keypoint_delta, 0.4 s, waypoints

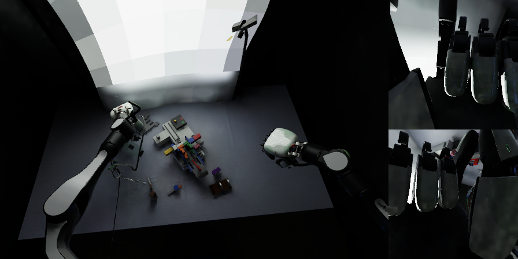R 296 758 254, -39 81 -43, 62 -12 -78, 7, tips 51 89 62, 56 59 68, 21 75 0, 32 74 -16, 44 72 -32. L -248 851 449, 59 76 27, -60 19 78, 52, tips 36 -112 69, 39 -39 77, 15 -76 5, 31 -74 -7, 46 -73 -20. Camera 953, 0 89 45, 100 0 0

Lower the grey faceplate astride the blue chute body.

R500500500503500497497501504t500501500i500500500 L497536508435509523459536527t500500500i500500500m500500500
